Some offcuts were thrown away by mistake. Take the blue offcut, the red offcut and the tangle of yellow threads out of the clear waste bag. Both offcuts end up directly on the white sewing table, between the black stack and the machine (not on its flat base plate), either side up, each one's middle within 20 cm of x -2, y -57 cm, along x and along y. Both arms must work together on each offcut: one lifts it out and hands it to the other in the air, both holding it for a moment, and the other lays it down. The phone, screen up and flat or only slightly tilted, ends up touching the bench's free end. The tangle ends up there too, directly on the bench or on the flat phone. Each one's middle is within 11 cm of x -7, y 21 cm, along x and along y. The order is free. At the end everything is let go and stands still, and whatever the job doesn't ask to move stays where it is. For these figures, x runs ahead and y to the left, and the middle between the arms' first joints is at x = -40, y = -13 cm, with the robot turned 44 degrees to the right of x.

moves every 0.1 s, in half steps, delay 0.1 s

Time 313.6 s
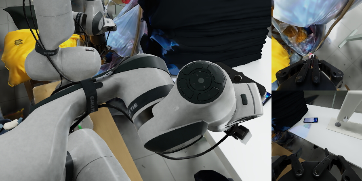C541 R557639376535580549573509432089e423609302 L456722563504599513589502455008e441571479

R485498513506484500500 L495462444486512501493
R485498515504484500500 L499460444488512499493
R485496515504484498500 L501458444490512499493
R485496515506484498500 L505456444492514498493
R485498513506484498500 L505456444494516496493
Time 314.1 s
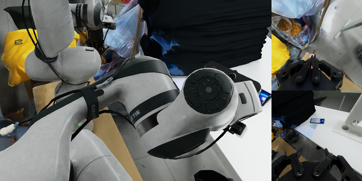C541 R553639380528578557582511444089e426612297 L455712548504600501584497445008e445568459

R485498515504486498500 L507456446494516496493
R485496515504486498500 L509456448496518496493
R485498515504484498500 L513452451498520494493
R485498513506484498500 L515454449498518492493e481516411
R485496515506484498500 L513454447498518492493e477522411
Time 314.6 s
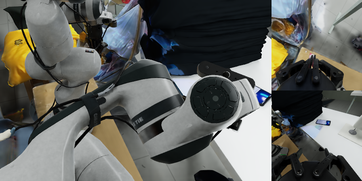C541 R549639383521575563589512456089e429615292 L457700534507600496573492432008e445570437

R485496513504484498500 L513454449498520494493
R485498513504484500500 L511452452498518494493
R487496513504484500500 L511452451498518494493
R487496513506484498500 L513452449496518494493
R487496513506484498500 L513454449498518494493
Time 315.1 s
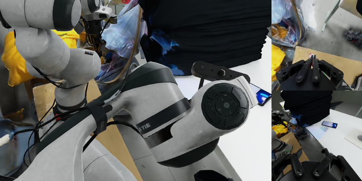C541 R545638387512572568594513470089e433617287 L461688521512599493560487421008e440577415

R485496513506484498500 L513452451498520494493
R485496513504484498500 L511454449498520494493
R485496513504486498500 L511454451498518494493
R485496513504484500500 L513452451498518494493
R485496513506484500500 L513452449498520494493
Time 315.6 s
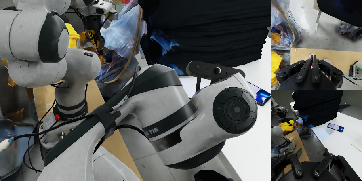C541 R542637391503569572598512484089e438618283 L464676507516598488544483412008e434589398

R487496513506484498500e519494491 L513454451498520494493
R487496515504484498500e516494493 L515456449498520494493
R485498513504486498500 L517458447498520494493
R487496513504484498500 L519458447500520492493
R487496513504484498500 L521460447501522490493
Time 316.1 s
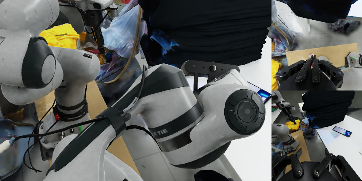C541 R538637394494566575599512498089e443618280 L468665493519597484525479406008e425600389

R487496513504484500500 L523462445498522492493
R487496513504486500500 L525462445498522492493
R487498513506484498500 L527464445501522490493
R487498513506484498500 L527468443501522490493
R487498513504484500500e524492493 L527470443501522490493
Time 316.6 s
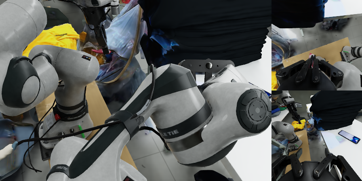C541 R534636398484563576599510513089e450618277 L474655479523595479503478403008e415611386

R487496513504484498500 L531470446501524490493
R489496513504484498500 L533472444503524490493
R487496513504486498500 L533476446503522490493
R487496513504484500500 L535478444503522490493
R487496515504484498500 L537480444501524488493
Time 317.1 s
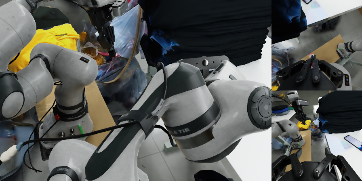C541 R530636402474560575596508527089e457617274 L482649464527593475480480404008e405619386

R489498513506484498500 L535482448503522490493
R489496513506486498500 L535484448503522488493
R487496513506484500500 L539484444503524488493
R487496511504484500500 L537488448503522490493
R489498513504484498500 L539488450503522490493
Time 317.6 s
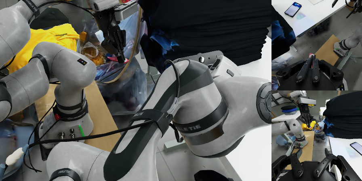C541 R526635405464557574591506541089e465617272 L491644449530590469457484411008e397623389

R489498513504484498500 L543486448503524486493
R487498513504486498500 L539488450503522488493
R489496513504486498500 L539490450503522488493
R489496513504486498500 L539488448503522488493
R489498511504486500500 L539488452503520490493e477484527
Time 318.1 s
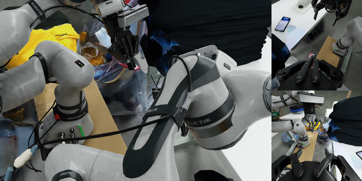C541 R522635408455555570585503553089e474616272 L500642436533588464438492422008e391623393

R496498508502490500500 L523492473502512494493e483482523
R498498506502492500500 L519492479500510496493
R496498506502492498500 L519494477500510494493
R496500506502492500500 L523494475500510494493
R498498506 L519496481500508496493
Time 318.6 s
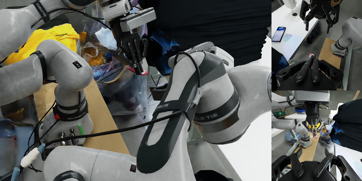C541 R520634410449554567580501560089e480615272 L505640428534586461428497430008e387621397

R500498504502496500500 L515494485500506496493
R498498504 L513494487502506496493e489486517
R496500504502496498500 L513496487502506498493e489486517
R498500504 L513498487500506498493
R498500504502496500500 L513496489500504498493
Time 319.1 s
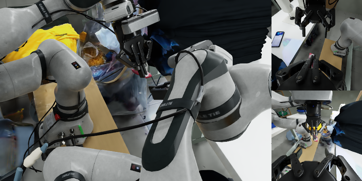C541 R519634411447553566578500562089e482615272 L508639424534585460424499435008e385620399

L511496491
L508498494
L506498500
L504498500
L504498500
L504498500
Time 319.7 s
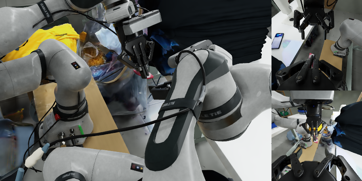C541 R519634412446553566577500564089e484615272 L509639423534585460423500436008e385619400

L504498500
hold
hold
hold
hold
R493504510500498500460
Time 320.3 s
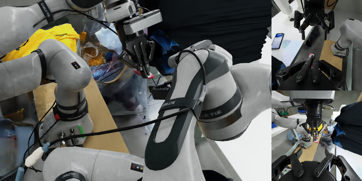C541 R519634412446553566577500564089e484614272 L509638423534585460423500436008e386618400

R487510517500498500460
R480520535500500500462
R478522539500500500472
R480518531500500500482
R487512523500500500491
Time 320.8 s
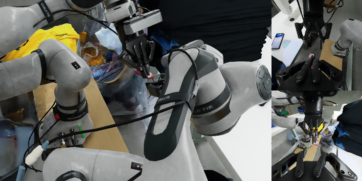C541 R515638418445553565576500565053e486613273 L509638423534585460423500436008e386618400

R489510519
R487512519
R491508516
R493506512
R491506510
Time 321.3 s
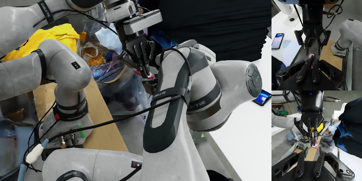C541 R512641422445553565576500564048e488611274 L509638423534585460423500436008e386618400

R489508511
R491508514
R493506512
R496502508
hold
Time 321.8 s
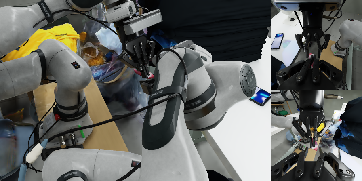C541 R510642424445553565576500564048e489610275 L509638423534585460423500436008e386618400

hold
hold
R500500500502500500460
R500500500502500500460
R500502500500500502460
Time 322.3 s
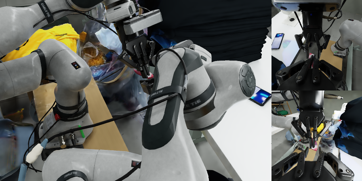C541 R510642424445553565576500564040e490610275 L509638423534585460423500436007e386618400

R500502498500500500465
R500502500500500500475
R500500500500500500485
R502500500500500500491
R502500500500500500491
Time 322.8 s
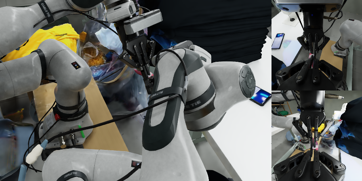C541 R510642424445553565576500565010e490611275 L510638423534585460424500436008e386618400

R502500500500500500491
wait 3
L498500498500502500540
L498500498500502500540
L498500498500502500540
L502500502500500500540
L504502504500498498540
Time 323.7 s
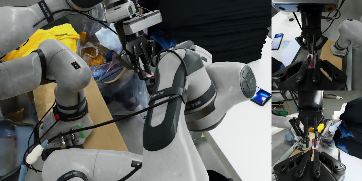C541 R510642424445553565577500564010e490611275 L509638422533585459423500437030e386618400

L504500504500498498540
L500500502500500500540
L500500500500500500537
L500500500500500500528
L500500502500500500519
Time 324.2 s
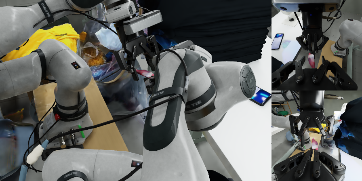C541 R510642424445553565576500565010e490611275 L509638423534585459423500436074e386618400

L500500502500500500510
hold
hold
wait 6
L494490508
L485480517
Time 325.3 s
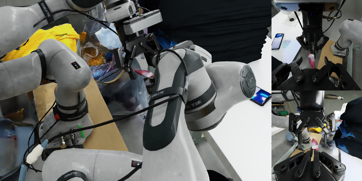C541 R510642424445553565576500565010e490611275 L509638423534585459423500436089e386618400

L472470535
L463470546500496502500
L470476540
R504500496 L470496540502492504500
R506500492 L467512550502488506500
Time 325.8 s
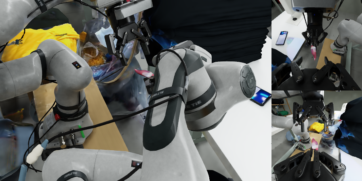C541 R510642424445553565576500565010e490611275 L502633433534585460425499434089e386617401

R509500490 L465516556502488504500e496512498
R515500485 L465518552502488504500e494512498
R521500477 L465520552502486506500
R523502473 L467518552502486504500
R525502477500502500491 L467518554502488504500
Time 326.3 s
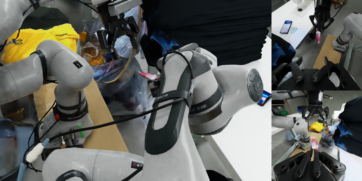C541 R514642420445553565576500565010e488611274 L494637447534588466434496425089e386618399

R529504484498504500491 L465520554502488504500
R531504486498506498491 L465518554502488504500
R535508490496508498491 L467518554502486504500
R538512496496510500491 L467518556502486506500
R540512500496510500491 L469520556500486506500
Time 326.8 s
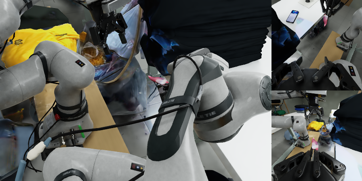C541 R521644416449554567580501560010e485611274 L485642462534590471444495417089e390618396

R540510502498508498491 L469520556500488506500
R540510500498510498491 L469520558502486504500
R540512500496510500491 L469520556502486504500
R538512500496510498491 L471522557502486504500
R540510502496510498491 L471524559502484506500
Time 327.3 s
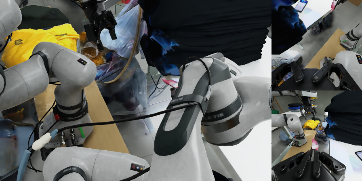C541 R531646416456556570585502553010e485607276 L477647477533591476456493411089e396613395

R540512502496512500491 L473522557502484506500
R540512500496512500491 L475524555500484506500
R540512500496510498491 L475526557500482506500
R538510500496510498491 L475528557500482506500
R540512500496510498491 L477530557502480506500
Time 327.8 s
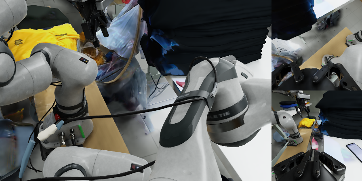C541 R541649416464559572590502544010e485603279 L469654492531593481471491405089e403605396

R540510502496512498491 L479532557502478506500
R540512500496510500491 L481532555500480506500
R540510500496510500491 L481532555500480506500
R542510502496510500491 L483534559500478508500
R538510504496510498491 L483534555500478508500
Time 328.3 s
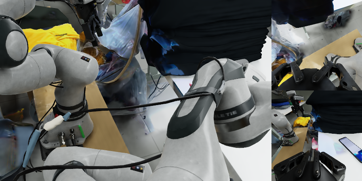C541 R551651416471562573594502535010e487599282 L463662506528595487490489401089e410594400

R538512502496510498491 L487538553500476508500
R542512500496512498491 L487538555500474506500
R540510502496510500491 L489538549500476506500
R540510504496510500491 L491540550500476508500
R546510504496512498491 L493540552500472508500
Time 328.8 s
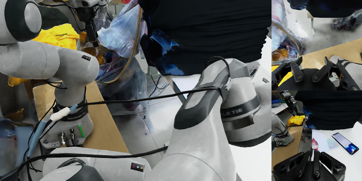C541 R561654416479565573597502526010e489595285 L459672520524597492514488402089e418583410

R538510500498512498491 L494536544500478508500
R538512500496510500491 L498538544500476506500
R544512502496512500491 L499538548500470508500
R540510504496510498491 L500536540498478506500
R536510506498510498491 L502536542498478506500
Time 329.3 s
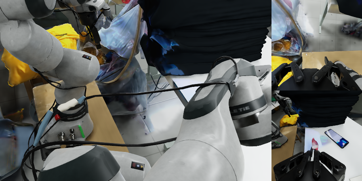C541 R572657416488567573599502515010e492591290 L457683532519598496537489408089e425574423

R540512500498512500491 L499536548500472506500
R534512500498508500491 L500536538500478506500
R530512508496506500491 L502538538498478506500
R534514508498510500491 L502536546500472506500
R530514504498508498491 L500534540500478506500
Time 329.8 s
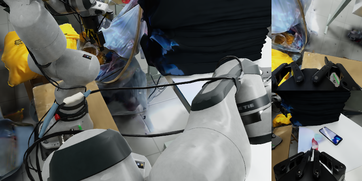C541 R580660416494569572600501507010e495588294 L456693542514599497558490419089e432569440

R524514507498506498491 L504538540500478506500
R524516505498506500491 L500538546500472506500
R522516505498506500491 L500538542500478506500
R516514509 L504542542502478504500
R514516507500504500491 L502538546506474502500
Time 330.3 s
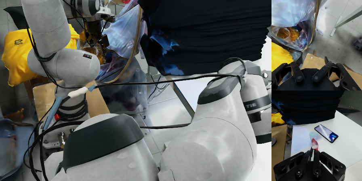C541 R586664417499571571600500502010e499586298 L456704552509600499574493433089e438567459

R512520507 L500544544506476502500
R508518508 L504550546506478500500
R504516508 L505548548510478499500
R504516508 L504548546510478499500
R502518508 L504552546512480499500
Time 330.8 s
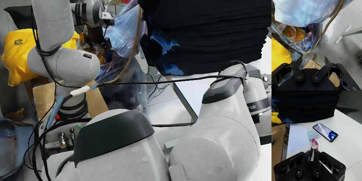C541 R588668418500571571600500500010e502586299 L455716564507599507587497451089e442570475

R502518508 L505548548514480497500
R502516508 L506546542514482495500
R502510506 L505528526510490497500
R502510506 L505520524508492498500
R502510504 L503518522508490498500
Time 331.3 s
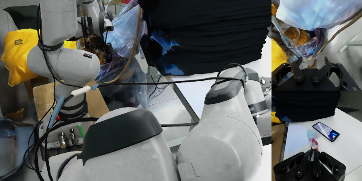C541 R588672420500571571600500500010e504586300 L455728573507598518593500464089e446576490

R500510506 L505526522508490496500
R500506506 L505520518506494496500
R502506504 L503510518506494498500
R502506502 L505508514504494498500
R502506504 L507512510504496498500
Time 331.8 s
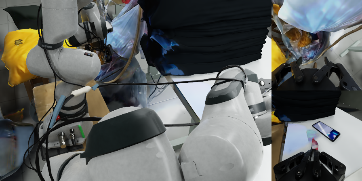C541 R588673420500571571600500500010e505586301 L454732577507597524595500470089e445579496

R502504504 L505510512504496498500
R502504504 L501508514504496498500
R502504504 L503508510504496498500
R500502504 L504504508
L504500504
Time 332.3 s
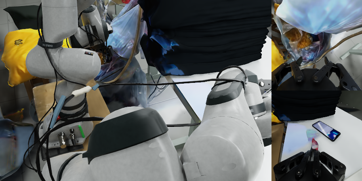C541 R588674421500571571600500500010e505586301 L454735579507596526596500473089e445582500

L506496502
L506496500
L506496500
L504496500
hold
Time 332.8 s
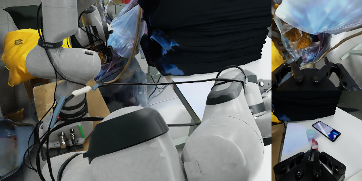C541 R588674421500571571600500500010e506586301 L455735580507596527596500473089e444582501

hold
hold
R500500500500502500540 L501504510502500496460
R500500500500502500540 L505508522504498492460
R500500500500500500540 L505518548509498482460
R500500500500500500540 L511528565513498477470
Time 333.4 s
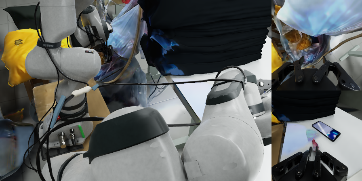C541 R588674421500570571600500499025e505586301 L456736582511595529597496474073e439584503

R501478488500500500540 L512530573515498473479
R499458478500500500540 L512530569515498475488
R496440468500498500540 L517526557513498481500
R490440465500498500532 L517524551513498483500
R476446463500496500523 L514526537509498488500
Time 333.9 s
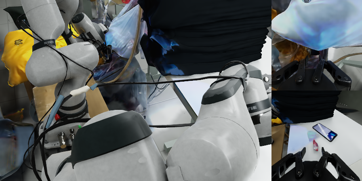C541 R588665417500570571600500500071e499586298 L459743598529587540595480475047e414600514

R464452458498494500514 L506526530506500492500
R468468466500494502505 L505516520
R464476468500494500500 L507514516
R458480470500490500500 L505518510
R454476463500492500500 L505522510500498498500
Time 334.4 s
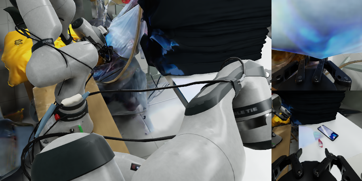C541 R580656408496571571600500506090e488589291 L461748603533584542594476474047e408610518

R473484475 L499514510
R479490483500496498500 L500510508
R477492489498494500500 L500508506
R475486481 L502510506
R481490479500498500500 L502512506
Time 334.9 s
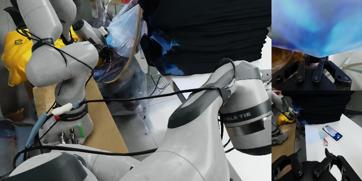C541 R572652402492571570599500511090e480593287 L462751604533584543594475475047e408613520

R485494487 L502510506
R486496491500496500500 L500508506
R488494491 L500506506
R491494489 L500506506
R489494489500498498500 L500506506
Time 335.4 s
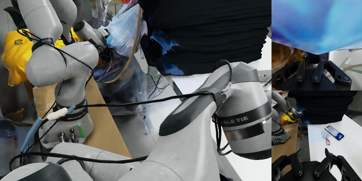C541 R569650400490570570599501514090e476595285 L462752605533584543594475475047e408614521

R488496491 L500506504
R494498496 L500506504
L500504504
L498504504
L498502504
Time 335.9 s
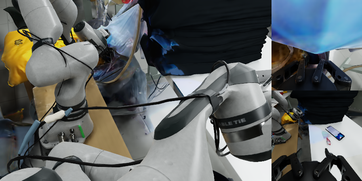C541 R567649398490570570599500514090e475596284 L462753605533584543594476475047e408615521

L498502504
hold
hold
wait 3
L500500500500500500460
L500498500500500500460
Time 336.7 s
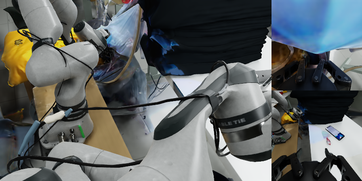C541 R567649398490570570599500514090e475596284 L462753605533584543594476475046e408615522

L500498500500500500460
L498500498500500500464
L498500496500500500467
L498500496500500500467
L498500498498500500467
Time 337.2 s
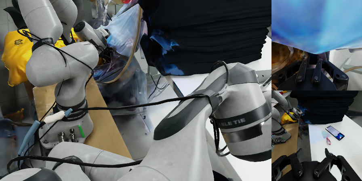C541 R567649398490570570599500514090e475596284 L462753606533584543594476475034e408615522

hold
hold
hold
hold
hold
L498492492500504502490
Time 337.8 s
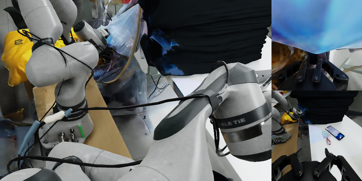C541 R567649398490570570599500514090e475596284 L462753605533584543594475475033e408614521

L495484484500506500490
L492466472500508500490
L488452467500512500490
R496498500498498500500 L488448453496512504490
R490496501498496500500 L489448447494510506490
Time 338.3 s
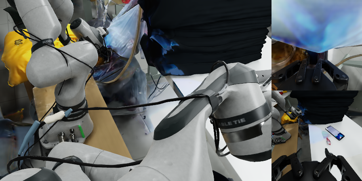C541 R567649398490571570599500515090e474596284 L460747599535585539592477469033e407607516

R490494501 L496466464496506506490
R490494501500496500500 L496468462492506508490
R488494501 L495468452487506511490
R486492501500494498500 L493460444485506515490
R486492501 L495460444485506517490
